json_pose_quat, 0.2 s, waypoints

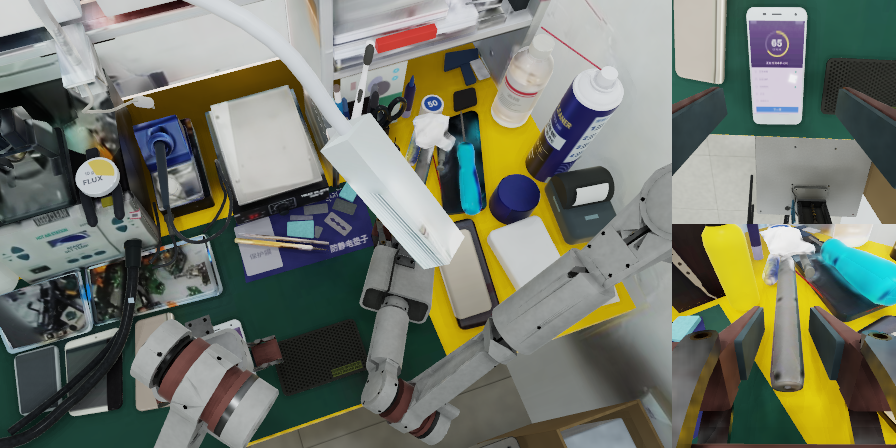R 578 -146 24, 76 -47 -44, -55 -84 -6, 36. L 419 164 94, 11 1 -99, 5 -100 0, 78. Camera 277 70 808, 37 -12 -92, -31 -95 0
{"right": {"position": [0.578, -0.146, 0.024], "rotation": [0.125, 0.809, -0.258, 0.512], "gripper": 0.036}, "left": {"position": [0.419, 0.164, 0.094], "rotation": [0.002, -0.998, -0.022, -0.056], "gripper": 0.078}}

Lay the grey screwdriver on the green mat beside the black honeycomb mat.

{"right": {"position": [0.579, -0.146, 0.025], "rotation": [0.121, 0.810, -0.256, 0.514], "gripper": 0.035}, "left": {"rotation": [0.003, -0.998, -0.019, -0.059]}}
